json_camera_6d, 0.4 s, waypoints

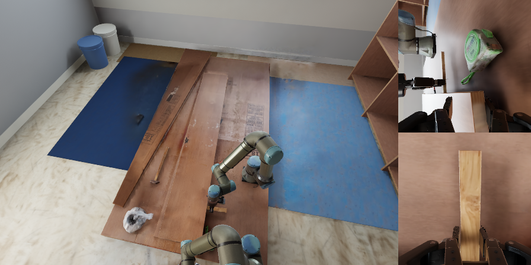R 95 576 1670, -1 64 77, -16 76 -63, 29. L -8 757 1498, 42 -38 82, -17 86 48, 46. Camera 1669, 0 -64 -77
{"right": {"position": [0.095, 0.576, 1.670], "rotation": [0.988, 0.127, -0.091, -0.156, 0.757, -0.634], "gripper": 0.029}, "left": {"position": [-0.008, 0.757, 1.498], "rotation": [0.891, 0.347, -0.293, -0.175, 0.858, 0.484], "gripper": 0.046}}

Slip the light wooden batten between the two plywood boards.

{"right": {"position": [0.096, 0.575, 1.670], "rotation": [0.989, 0.118, -0.086, -0.145, 0.758, -0.635], "gripper": 0.005}, "left": {"position": [-0.009, 0.755, 1.497], "rotation": [0.893, 0.347, -0.288, -0.176, 0.856, 0.485], "gripper": 0.045}}
